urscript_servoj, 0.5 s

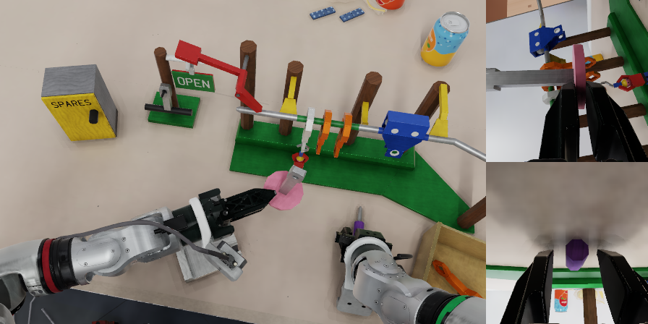R joints -93 -72 127 -17 -59 11 31, 318 -192 11, 62 2 -79, -3 100 0, 34. L joints -41 47 -57 -22 50 8 -2, 302 -43 128, 57 -82 -5, 13 15 -98, 7. Camera 75 -59 662, 45 10 -89, 22 -97 0
servoj([-1.6146, -1.2567, 2.2211, -0.2913, -1.0220, 0.1834, 0.5479]) # right
rq_move(149) # right
servoj([-0.7227, 0.8134, -0.9952, -0.3813, 0.8808, 0.1424, -0.0363]) # left
rq_move(234) # left

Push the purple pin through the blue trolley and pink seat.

servoj([-1.7426, -1.3440, 2.2176, -0.3527, -0.9862, 0.0724, 0.5674]) # right
rq_move(255) # right
rq_move(255) # left
